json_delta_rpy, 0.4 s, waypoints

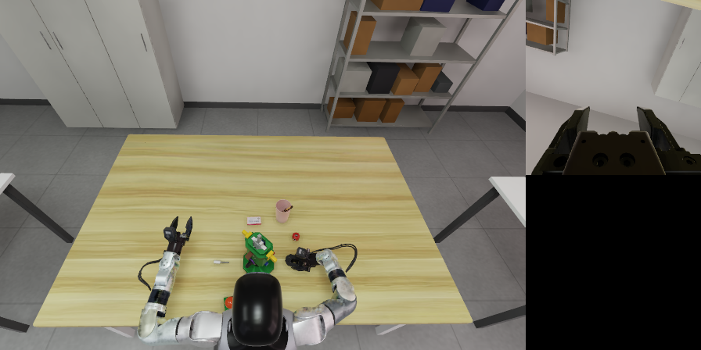R 300 -163 35, 20 65 -73, -95 31 2, 53. L 368 285 264, 99 -11 11, 13 97 -23, 53. Camera -130 5 1116, 65 -2 -76, 0 -100 3

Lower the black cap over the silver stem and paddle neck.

{"right": {"position": {"x": -64.2, "y": 2.3, "z": 21.0}, "rotation": {"roll": 5.4, "pitch": -2.0, "yaw": -0.4}, "grip": 0.15}, "left": {"position": {"x": -27.8, "y": -109.7, "z": -2.1}, "rotation": {"roll": 23.8, "pitch": -5.3, "yaw": -20.9}, "grip": 0.64}}
